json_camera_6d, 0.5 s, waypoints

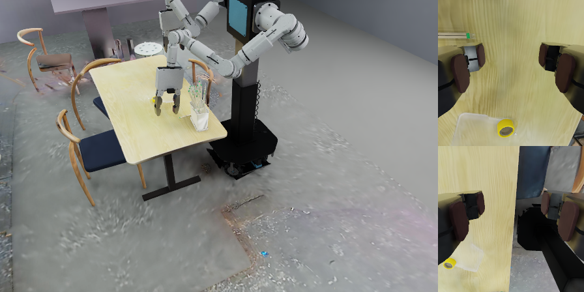R -323 -700 2278, 1 74 67, 89 -32 33, 101. L -318 -203 1897, -17 83 53, -87 14 -48, 102. Camera 1186, 0 -74 -67
{"right": {"position": [-0.323, -0.700, 2.278], "rotation": [-0.461, -0.594, 0.659, 0.887, -0.317, 0.335], "gripper": 0.101}, "left": {"position": [-0.318, -0.203, 1.897], "rotation": [0.473, 0.541, -0.696, -0.865, 0.136, -0.483], "gripper": 0.102}}

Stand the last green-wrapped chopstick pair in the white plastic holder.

{"right": {"position": [-0.322, -0.700, 2.279], "rotation": [-0.461, -0.594, 0.659, 0.887, -0.318, 0.335], "gripper": 0.101}, "left": {"position": [-0.315, -0.176, 1.906], "rotation": [0.471, 0.535, -0.701, -0.868, 0.140, -0.477], "gripper": 0.101}}
